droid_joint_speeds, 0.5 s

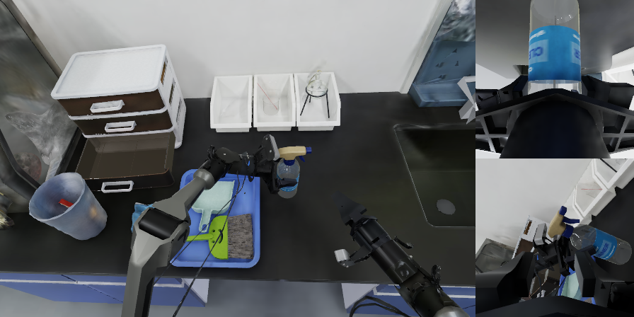R joints 7 70 -20 -34 -46 -91, 317 -170 232, 86 51 -7, 16 -39 -91, 44. L joints -21 134 -106 -72 49 97, 476 -59 119, 21 -85 -49, 97 24 0, 69. Camera -8 -4 852, 58 11 -81, 7 -99 -9

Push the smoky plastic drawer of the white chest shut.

[0.00, 0.00, 0.00, 0.00, 0.00, 0.00, 0.48, 0.00, -0.01, 0.03, -0.02, -0.02, 0.02, 0.00]
